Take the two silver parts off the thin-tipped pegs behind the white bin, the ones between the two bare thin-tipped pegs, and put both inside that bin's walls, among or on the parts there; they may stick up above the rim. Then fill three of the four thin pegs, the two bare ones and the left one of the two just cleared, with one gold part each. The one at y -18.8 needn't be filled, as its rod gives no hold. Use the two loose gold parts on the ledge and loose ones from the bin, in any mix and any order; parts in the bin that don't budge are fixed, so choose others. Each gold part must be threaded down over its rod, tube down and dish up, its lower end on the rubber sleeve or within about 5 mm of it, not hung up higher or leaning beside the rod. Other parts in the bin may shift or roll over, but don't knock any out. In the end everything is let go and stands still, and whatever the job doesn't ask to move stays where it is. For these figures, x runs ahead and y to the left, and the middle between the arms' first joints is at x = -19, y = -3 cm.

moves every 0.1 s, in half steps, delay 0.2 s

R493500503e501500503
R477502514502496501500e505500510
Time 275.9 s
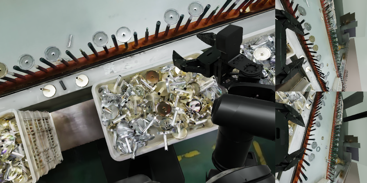C584 R535640312454558567582500557095e563632198 L350640254505557582600503492095e406627148

R451502528506490502500e511500524
R430506538507486500500e516500534
R412508541506484502500e518500545
R397508541508484503500e523498553
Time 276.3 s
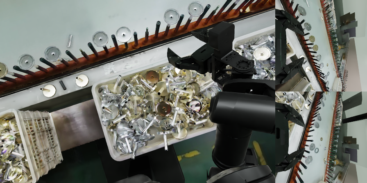C584 R528641316451557567580499560095e564632201 L350640254505557582600503492095e406627148

R392512538508484503500e524494556
R393520529504486500500e526492560
R400526521502488501500e526488562
R410530514500490500500e526486560
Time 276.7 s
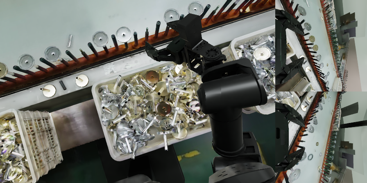C584 R508644324444552564574498567095e568631210 L350640254505557582600503492095e406627148

R428536508497496498500e524484556
R441540503495498497500e521484552
R460540500494500494500e520482546
R477538499494502494500e517484537
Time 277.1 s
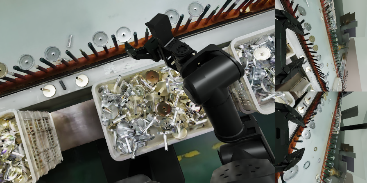C584 R489651326441553561571500570095e573628221 L350640254505557582600503492095e406627148

R487528501496502495500e513488528
R494518501e508492517
R497506501e505496508
hold
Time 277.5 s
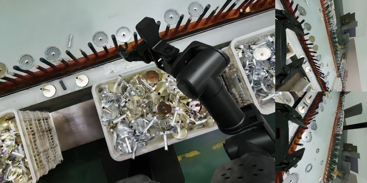C584 R486657326443557560572500569095e576626227 L350640254505557582600503492095e406627148

hold
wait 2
L507502507e498500499
L528508523500506500500e496496495
L561518542500514500500e494492491
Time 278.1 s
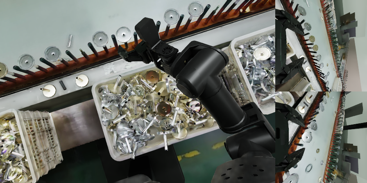C584 R486657326443557560572500569095e576625228 L351640254505557582600503492095e406627148

L593528555498518499500e491490485
L628538559499522494500e490486482
L659550555497526491500e489484476
L685560541494526487500e487482475
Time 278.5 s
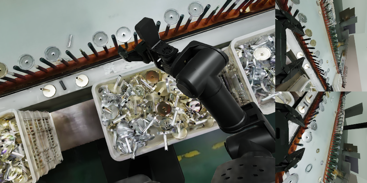C584 R486657326443557560572499569095e576625228 L364643263512556582599502484095e405626146

L707564519492526483500e489480474
L720566492488524478500e490478472
L721562467485522476500e489478474
L712554444482520476500e489478474
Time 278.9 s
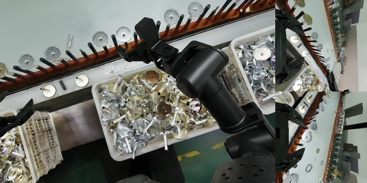C584 R486657326443557560572499569095e576625228 L401655271531556577594492468095e402622141

L697546427480518475500e490478475
L672534418479516477500e492480478
L639522421481512481500e493482481
L602514435485508486500e495486485
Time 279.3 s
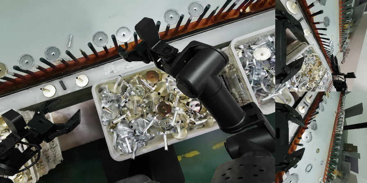C584 R486657326443557560572499569095e576625228 L441665260549558565587472460095e400618137

L563508457491504492500e497490491
L526502481e498496496
L509498494
hold
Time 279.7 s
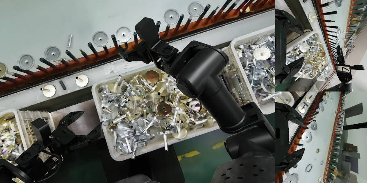C584 R486657326443557560572499569095e576625228 L459667249556559558583461459095e400615134

hold
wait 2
R492510509500500500487 L509508508500502500460
R485518516500500500487 L518516516500502500460
R483520520500500500489 L519520519499500502460
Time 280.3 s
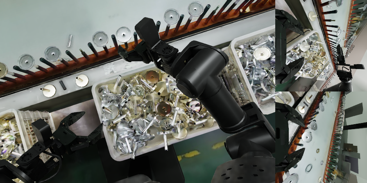C584 R486658326444557560572499569094e576625228 L460667249557559557582461459093e400616134

R483516515500500500494 L518516516500500500460
R485514512 L516514515500500500470
R490506505 L508508510500500500480
R492506505 L506506509500500500490
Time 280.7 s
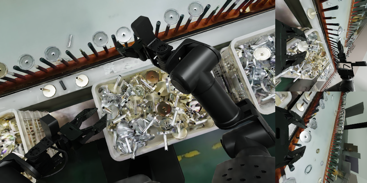C584 R483662330444557560573499569081e574626231 L464671252557559557582461458040e401619138

R493506507 L505508508
R491508506 L507508507
R491506506 L507508507
R491506506 L507508507
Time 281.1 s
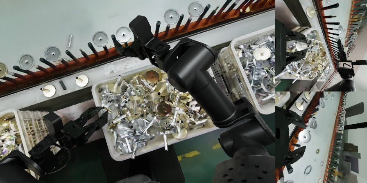C584 R482663331444557560573499569081e572626232 L465672254557559557582461458031e402621140

R491506506 L506510509
R493504503 L503506507
R496502500500500500468 L501504503500500500469
R498500499500500500468 L499502502500500500469
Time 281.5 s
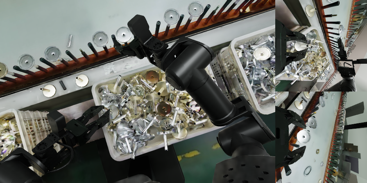C584 R481665332444557560573499569081e571627232 L467673255557559557582461458031e403622141

R498498499500500500473 L499502502500500500478
R498500499500500500486 L500502500500500500488
R498500499500500500486 L500502500500500500488
R498500499500500500486 L500500500498500499488
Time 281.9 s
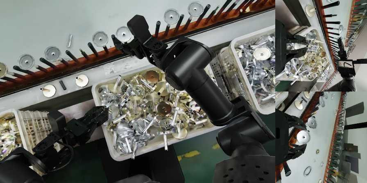C584 R481665332444557560573499569064e571627233 L467673255557559557582461458013e403622141

hold
hold
hold
hold
R499496502 L498484503501498498490
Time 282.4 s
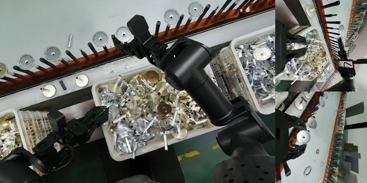C584 R480665332444557560573499569064e571627233 L467673255557559557582461458013e403622141

R499492502 L496466507500496496490
R499480502 L489456514500488488490
R499468502 L481456521499480483490
R500458504 L476466523498474477490
R500456504 L474472526498472473490
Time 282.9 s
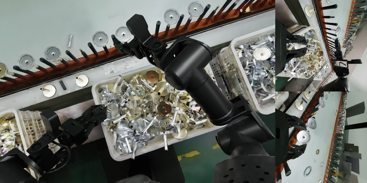C584 R480662332444558559572499569064e571627233 L465666257557555560581454465013e407623140

R500454500502498501490 L471480527497470472490
R499454494502496501490 L471482527497470472490
R499464480502492501490 L471480527498470473490
R499474468502488501490 L469480525497472472490
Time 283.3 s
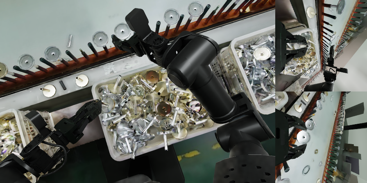C584 R480656331444558559572499570064e571626235 L461660262555546570577440479013e416624136

R500490452500482500490 L470480524497472472490e526496489
R501498446500480500490 L469482525498470473490e516492486
R503506440500480500490 L474486521497472472490
R502510435499478497490 L477484521495472471490
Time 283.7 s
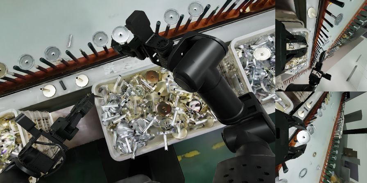C584 R478650322436557552563499578064e577623234 L455655268547535581564423496013e426624134

R502514430499476497490 L471480527497472472490e522496492
R500514431501476498490 L471480527498472473490e508494491
R501518429499476497490 L479486522497474472490
R500516426498476499490 L481482521498472470490
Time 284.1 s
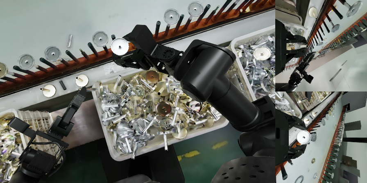C584 R478651311429556543551499586064e584619231 L450650273538528588548413507013e432624133

R501514429498476499490 L478480524497472472490e521496497
R502516427498476496490 L478480524497472472490e508496495
R500518431499476497490 L481482521497474472490
R498520432500474500490 L483480522498474470490
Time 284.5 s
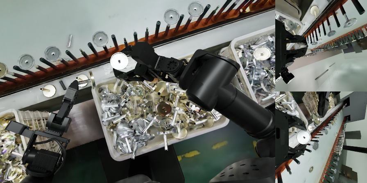C584 R477654295423557528534499594064e593613228 L444645279522523595524405517013e438624133

R502520456498484499490 L489488514499484483490e499502502
R506524466498488496490 L490488512500486486490e484502499
R501522465499486497490 L490486515499486483490
R501522462498486499490 L491482518500484481490
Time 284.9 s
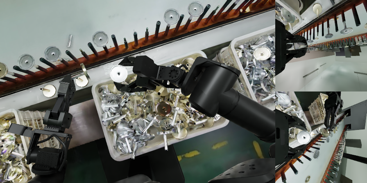C584 R476656286420557519522499598064e597609227 L441643282513521597508402520013e441624133

R502514478498492499490 L493488510499490490490e484504502
R504514483500494500490 L496490507500492493490e467504500
R503516485500492500490 L499490509500494493490
R503520481498492499490 L499488509499494490490
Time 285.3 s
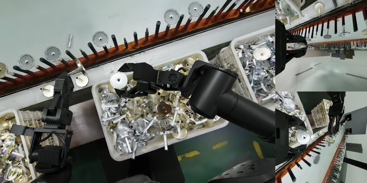C584 R475659281419557513515499599064e598607227 L438641284505521598496402521013e442624134

R501514487499494497490 L496490507501494491490e478504505
R502510489501494498490 L494492506502494494490e463504502
R503508492 L501494506500496496490
R503508492500496500490 L501492506500496496490
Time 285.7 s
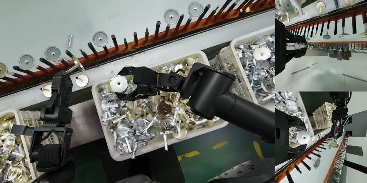C584 R475662277418557508509499600064e598607227 L437640286501521598489403521013e438625135

R502510489498496499490 L498492506500496496490e472506506
R503510492498496499490 L497494505500496496490e457506508
R502504497 L503494502
L504496500
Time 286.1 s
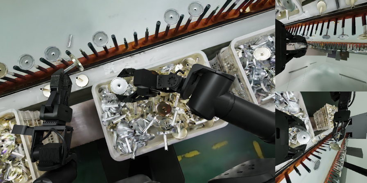C584 R475663276418557506507499600064e598606227 L436639287499521598486403521013e435626136

hold
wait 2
R503504499
R504508500
R506514499
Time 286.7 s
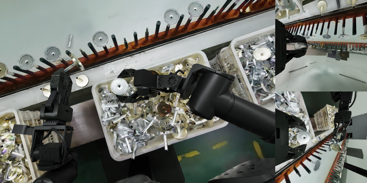C584 R475663276418557506506499600064e598606227 L436639287499521598485403521013e432626136

R505514496
R505512496
R502512497
R502514497
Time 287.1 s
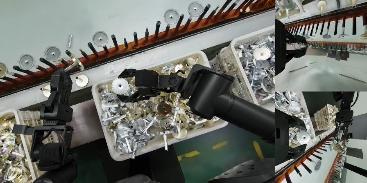C584 R476665276418557506506499600064e598606227 L436638287499521598485403521013e432626136

R500514496
R499512497
R499512497
R499512497
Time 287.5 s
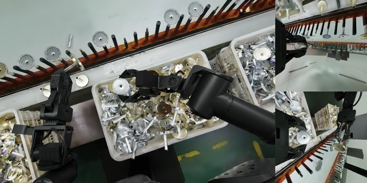C584 R477667276418557506506499600064e598607227 L436638287499521598485403521013e432626136

R499512497
R497512498
R498512499
R498512499
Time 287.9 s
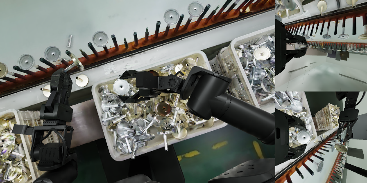C584 R477670276418558506506499600064e598607226 L436638287499521598485403521013e432626136

R498512499
R498512499
R498510499
R498512499
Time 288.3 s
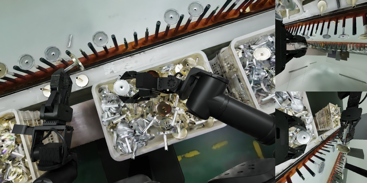C584 R477672276418558506506499600064e597608226 L436638287499521598485403521013e432626136

R498512499
R498512499
R498510499
R498510499
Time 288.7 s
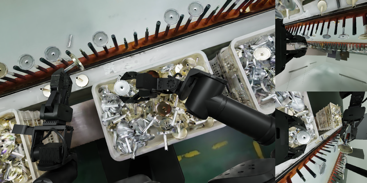C584 R477674276418558506506499600064e596609226 L436638287499521598485403521013e432626136

R498512499
R498512499
R498512499
R498506499
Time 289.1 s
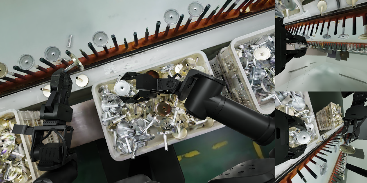C584 R477676276418557506506499600064e596610225 L436638287499521598485403521013e432626136

R500506500
R500500500
hold
hold
hold
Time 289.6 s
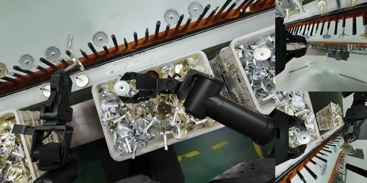C584 R476677276418557505506499600064e595610225 L436638287499521598485403521013e432626136

hold
R500500500500500500518
R500500500500500500518
R500500500500500500515
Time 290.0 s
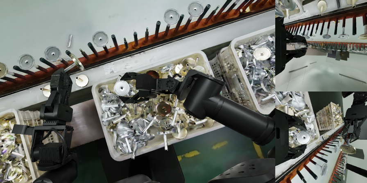C584 R476677276418557505506499600065e595610225 L436638287499521598485403521013e432626136

R500498500500500500507
R500486500
R502476501
R502464508502502501500
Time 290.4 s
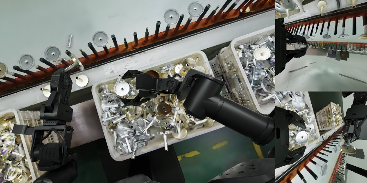C584 R476676276418557505506500600081e596610225 L436638287499521598485403521013e432626136

R500460514502506501500
R489462538502516501500
R482470557500524500500
R481476540501516503500
